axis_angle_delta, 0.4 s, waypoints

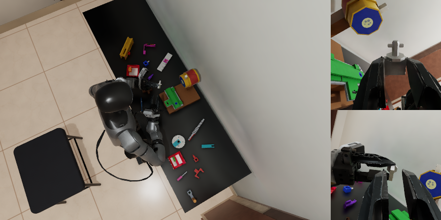R 206 47 182, 49 78 39, 73 -61 30, 18. L 250 104 177, 80 -56 20, -39 -25 88, 26. Camera 87 -322 1257, 12 25 -96, 90 -44 0

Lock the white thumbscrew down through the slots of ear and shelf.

right position: 0.0 0.0 0.0; gripper: 1.8
left position: -1.2 -1.0 0.7; rotation: -1.00 0.05 -0.05 6.8; gripper: 0.0
